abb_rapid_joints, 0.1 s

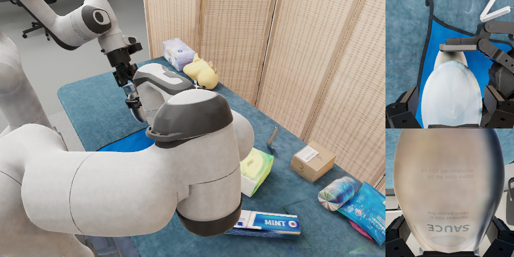R joints -43 75 71 -135 -5 162 44, 366 193 137, -31 86 -39, -95 -31 7, 77. L joints 1 -17 5 -163 -49 139 -20, 358 201 160, 11 -51 -86, 31 -80 51, 70. Camera 140 -627 698, 37 66 -65, 87 -49 0
T_ROB_R: MoveAbsJ [-42.7,75.5,71.3,-135.2,-5.2,162.3,44.5], vmax, fine, tool0;
T_ROB_R: g_MoveTo 77.2;
T_ROB_L: MoveAbsJ [0.7,-17.4,5.0,-163.3,-48.7,138.9,-20.3], vmax, fine, tool0;
T_ROB_L: g_MoveTo 69.6;

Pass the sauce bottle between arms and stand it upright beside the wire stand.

T_ROB_R: g_MoveTo 38.2;
T_ROB_L: MoveAbsJ [0.0,-16.9,4.8,-163.0,-49.5,139.4,-19.2], vmax, fine, tool0;
